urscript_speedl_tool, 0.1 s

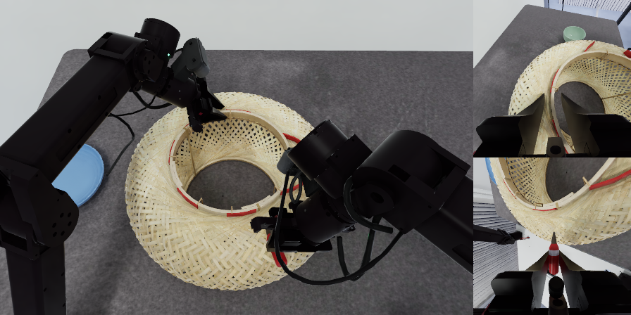R 63 481 150, -46 88 -9, 87 47 14, 17. L -31 509 441, 70 70 13, 22 -3 -98, 30. Camera 700, 1 84 54, 100 -1 0

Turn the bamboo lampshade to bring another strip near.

speedl(in_tool([0.000, 0.000, 0.000, 0.02, -0.02, 0.03]), a=5) # right
rq_move(255) # right
speedl(in_tool([0.018, 0.005, -0.048, 0.03, 0.01, -0.06]), a=5) # left
rq_move(169) # left
